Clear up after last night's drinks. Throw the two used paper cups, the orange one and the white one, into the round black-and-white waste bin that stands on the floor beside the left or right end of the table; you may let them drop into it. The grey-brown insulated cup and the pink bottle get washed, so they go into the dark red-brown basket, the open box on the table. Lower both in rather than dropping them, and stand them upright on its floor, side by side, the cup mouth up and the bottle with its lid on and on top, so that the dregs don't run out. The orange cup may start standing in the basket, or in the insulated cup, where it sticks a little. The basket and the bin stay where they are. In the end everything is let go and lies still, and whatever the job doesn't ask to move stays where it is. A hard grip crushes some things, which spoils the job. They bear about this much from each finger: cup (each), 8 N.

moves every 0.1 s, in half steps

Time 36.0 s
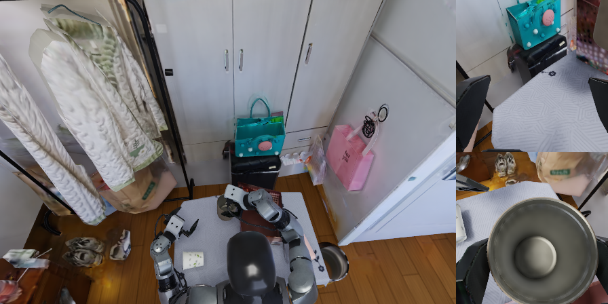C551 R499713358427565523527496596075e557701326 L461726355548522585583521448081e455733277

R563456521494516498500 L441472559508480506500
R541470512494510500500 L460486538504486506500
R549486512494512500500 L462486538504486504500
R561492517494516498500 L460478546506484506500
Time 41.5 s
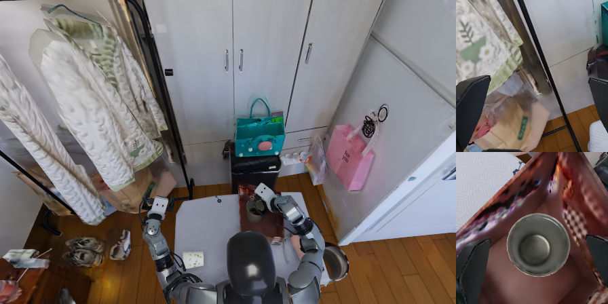C551 R529728366444572542561500580081e574708319 L432716373502511599592539494081e454728290

R444484463500472506500 L496500496
R438498461498474504500 L498504498
R432506457498474504500 L498504498
R424508454498472504500 L498504498
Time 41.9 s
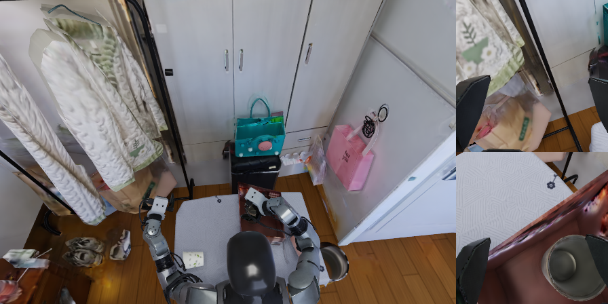C551 R517727359436570531546503588081e570708320 L432716373501511599592539495081e454728290

R430514453500474502500e478506507 L498504498
R432518453500474502500e478506505
R431520447498472504500
R433526447500472504500
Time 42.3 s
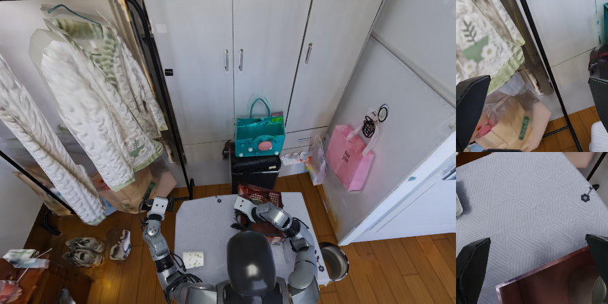C551 R506731351432570521532503595081e566710321 L432716373501511599592539495081e454728290

R436530447500474504500
R438534447500474504500
R442538447500474504500
R444542449502476504500
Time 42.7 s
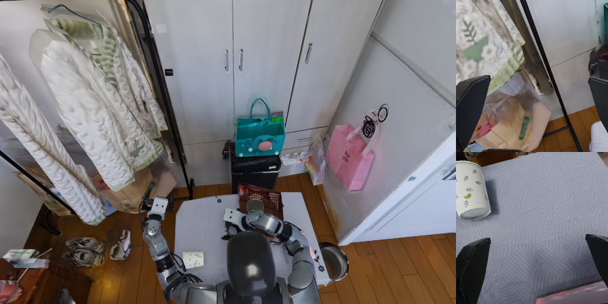C551 R496737341428569509517504599081e562714320 L432716373501511599592539495081e454728290

R446542447502476506500
R449544445502476508500
R450544448502478508500
R452540450502478508500
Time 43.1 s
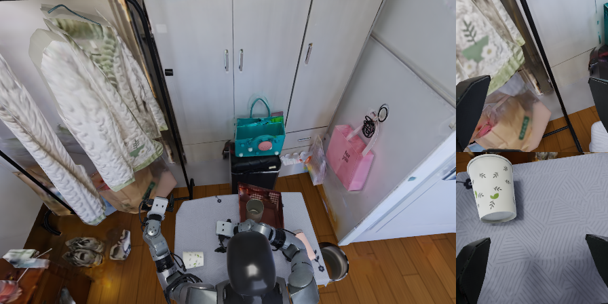C551 R487744332425566499502504600081e559718317 L432716373501511599592539495081e454728290

R466528464502486506500
R474524467502488504500
R476522467500488504500
R477520469500488504500
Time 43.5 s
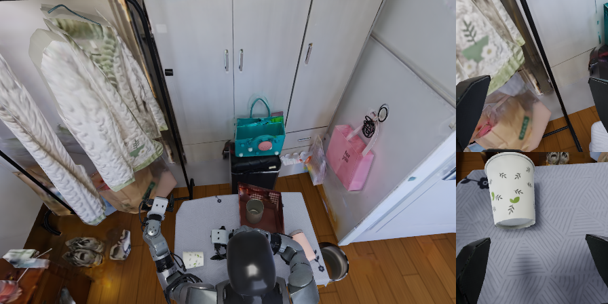C551 R483748327424564494495502600081e558721316 L432716373501511599592539495081e454728290

R481518475500490504500
R483514477500492504500
R483510479500494504500
R485508479500494504500
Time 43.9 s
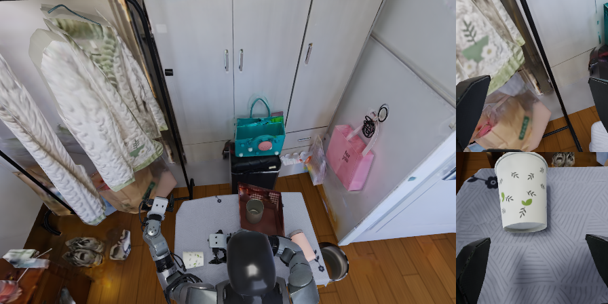C551 R481751324423564491490501599081e557722315 L432716373501511599592539495081e454728290

R487508481498494504500
R487508483498496504500
R487508483498496504500
R489506485
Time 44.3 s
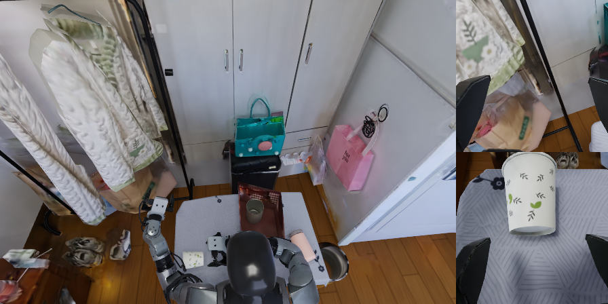C551 R480752322423563490488501599081e556722314 L432716373501511599592539495081e454728290

R492502490
R494500492
R494500494
R494498494
R494498494
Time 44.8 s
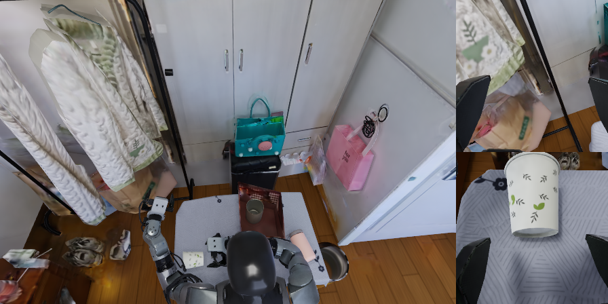C551 R479752321423562489487502599081e556723314 L432716373501511599592539495081e454728290

R496500496
hold
hold
hold
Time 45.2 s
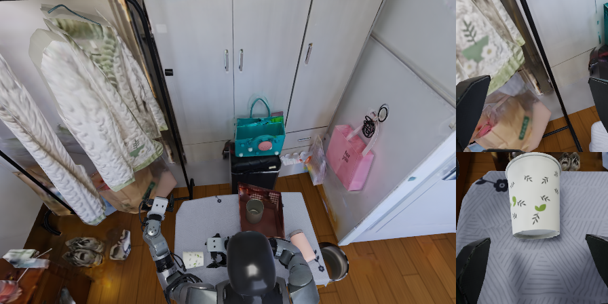C551 R479753321422562489487502599081e555723314 L432716373501511599592539495081e454728290

hold
R478514497
R460524496
R462526496
R472526503
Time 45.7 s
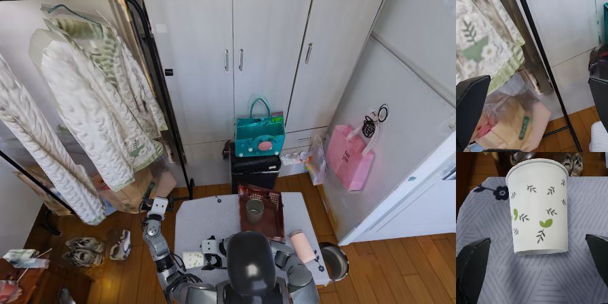C551 R473756319422561488487503599081e551724313 L432716373501511599592539495081e454728290

R474524503
R474522501
R482516501
R486512501
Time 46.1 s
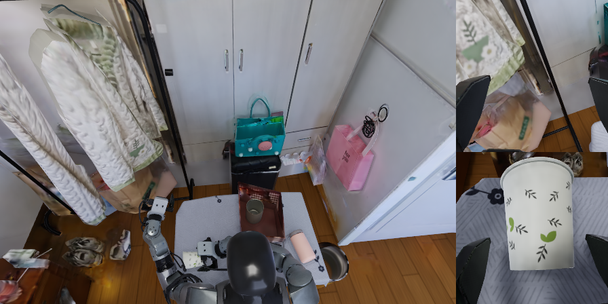C551 R469759319422562488488503599081e547725312 L432716373501511599592539495081e454728290

R486510501
R486510499
R486510499
R486510499
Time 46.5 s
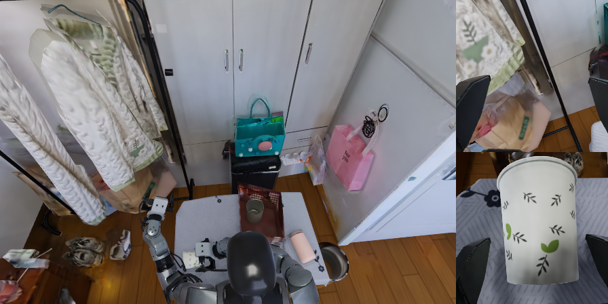C551 R467761319422562489488503599081e545725311 L432716373501511599592539495081e454728290

R486508499
R492504500502498500495
R496502500502498500495
R498498500502498500495
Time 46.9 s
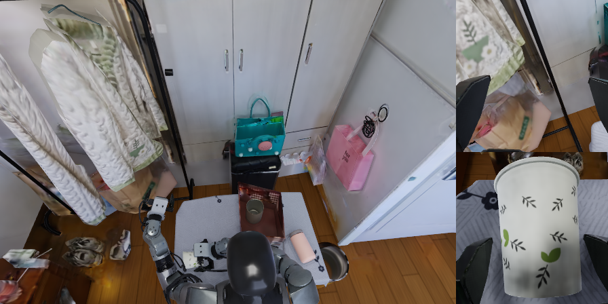C551 R466762319422562489488503599077e543725311 L432716373501511599592539495081e454728290

R498498500502500500495
R498498498502498500495
R498498498502498500495
R498498498502498500495
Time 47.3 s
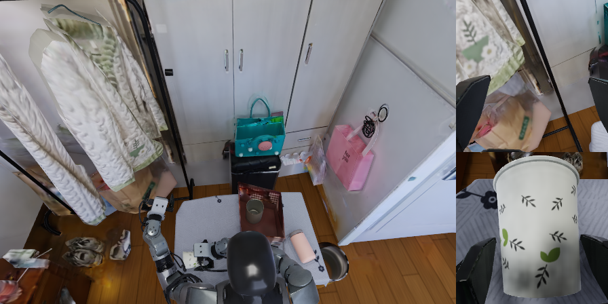C551 R466763319422562489487502599071e543724311 L432716373501511599592539495081e454728290

R498498498502500500495
R498498498500500500495
R500498498500500500495
R500500500500500500495
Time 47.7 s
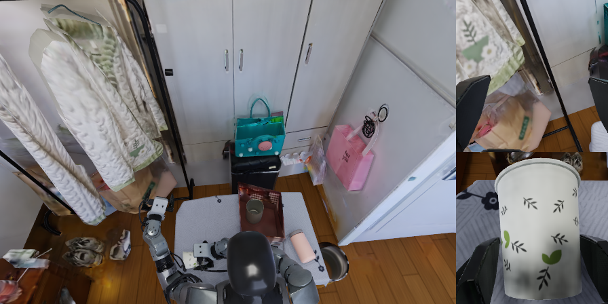C551 R465762319422562489487502599064e543724311 L432716373501511599592539495081e454728290

R500500500500500500495
R502500500500500500495
R502500500500500500495
R500500500500500500495
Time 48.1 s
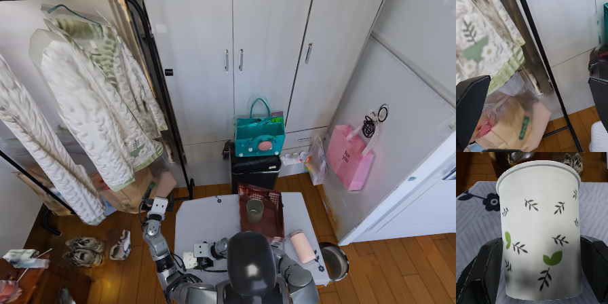C551 R465762319422562489487501599059e543724311 L432716373501511599592539495081e454728290

R502502502500500500495
hold
hold
hold
hold
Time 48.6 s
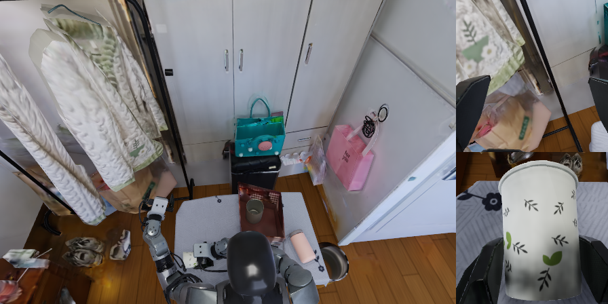C551 R465762319422562489487501599057e543724311 L432716373501511599592539495081e454728290

hold
hold
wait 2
R500470500
R500440500
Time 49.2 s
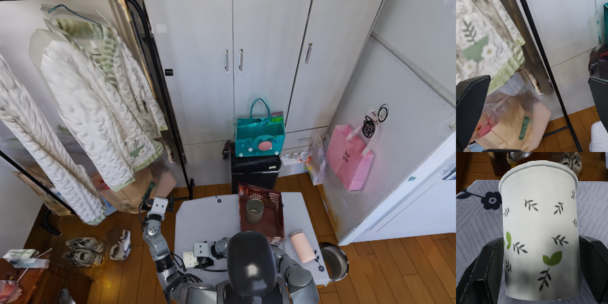C551 R466760319423563490487500599057e544724311 L432716373501511599592539495081e454728290

R530442499510500500500
R558464497518500503500
R556484497520500503500
R553488489522496503500
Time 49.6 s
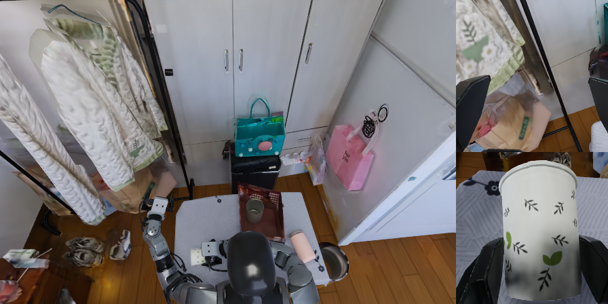C551 R475755320423563496488492599057e553724313 L432716373501511599592539495081e454728290

R560494493524498501500
R576500496528500501500
R544494492520498503500
R542490492520498503500
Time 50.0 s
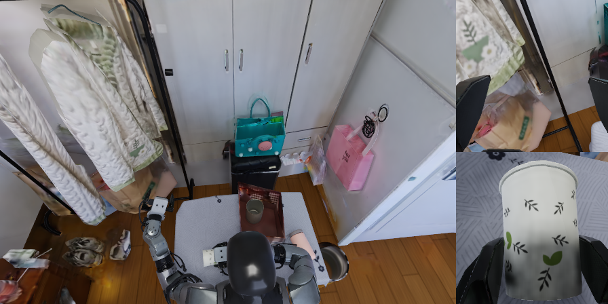C551 R486756320423564505488479597057e565724311 L432716373501511599592539495081e454728290

R554492497522500501500
R574498498524500501500
R544492496518498503500
R542488496518498503500e549492472
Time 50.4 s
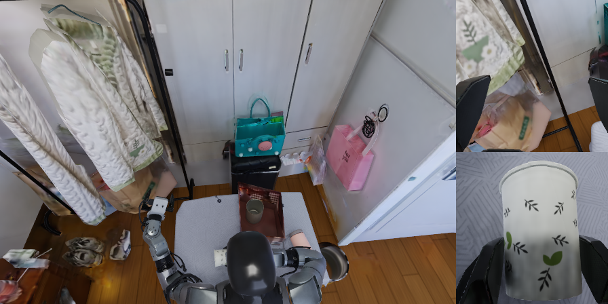C551 R498757321425565513488468594057e576721307 L432716373501511599592539495081e454728290

R556490499520502501500e558484465
R576492502524504499500
R544486504520502503500
R542486498518500501500
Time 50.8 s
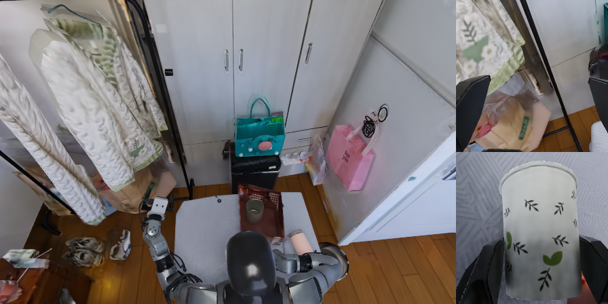C551 R509756322427564522490457590057e586717301 L432716373501511599592539495081e454728290

R556490499518502499500
R576492500522504495500
R542488496516502501500
R542484498516502499500
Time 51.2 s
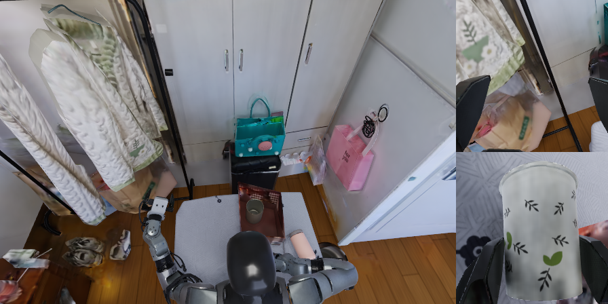C551 R521756322430564531491449585057e594708295 L432716373501511599592539495081e454728290

R556486499518504497500
R578488500522506493500
R544486498516502499500
R544484496516502497500
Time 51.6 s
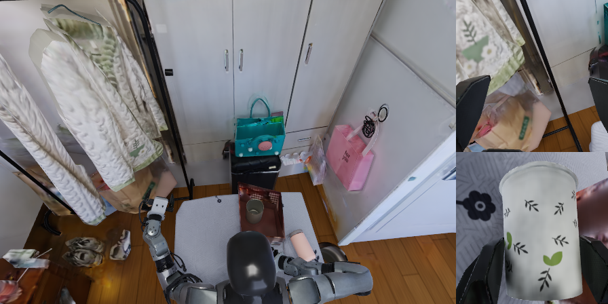C551 R532754322434563540491440580057e598698290 L432716373501511599592539495081e454728290

R558486497516504495500
R580488494518506491500
R548488496514504497500
R550488496514504495500
